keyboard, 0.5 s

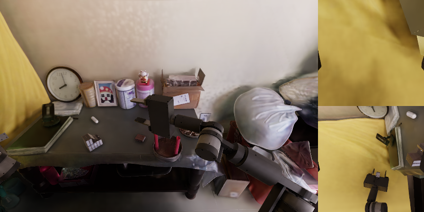R -90 333 459, -87 11 49, 9 99 -6, 86. L -736 463 416, -73 38 57, 30 92 -24, 86. Base. Camera 583, 0 56 83, 100 0 0

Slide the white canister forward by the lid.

L> a3 r108 w25 k12 e16 j45
